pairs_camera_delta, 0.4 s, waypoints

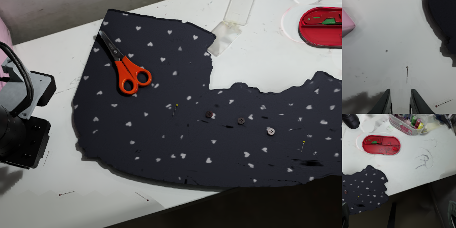R 318 -112 444, 8 -11 99, 100 -4 -9, 98. L -208 53 717, 10 29 95, 96 21 -17, 20. Camera 708, -9 -38 -92

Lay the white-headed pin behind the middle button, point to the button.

R: position x=+0 y=+0 z=+0 grip=+1 | L: position x=+8 y=+18 z=+31 rotation rx=-6.3 ry=+0.3 rz=+1.1 grip=+1
